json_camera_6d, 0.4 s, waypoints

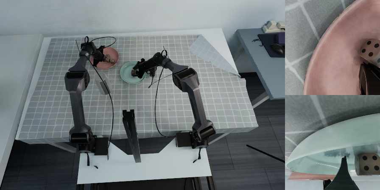R -54 -154 1109, -70 24 68, -13 89 -44, 49. L -279 -246 1156, 13 12 98, 36 -93 6, 1. Camera 937, -2 -46 -89
{"right": {"position": [-0.054, -0.154, 1.109], "rotation": [0.707, 0.400, 0.584, -0.133, 0.886, -0.445], "gripper": 0.049}, "left": {"position": [-0.279, -0.246, 1.156], "rotation": [-0.924, -0.344, 0.165, 0.358, -0.932, 0.061], "gripper": 0.001}}

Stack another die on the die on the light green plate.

{"right": {"position": [-0.047, -0.156, 1.101], "rotation": [0.709, 0.400, 0.580, -0.130, 0.883, -0.450], "gripper": 0.050}, "left": {"position": [-0.282, -0.244, 1.157], "rotation": [-0.925, -0.331, 0.185, 0.348, -0.935, 0.064], "gripper": 0.002}}
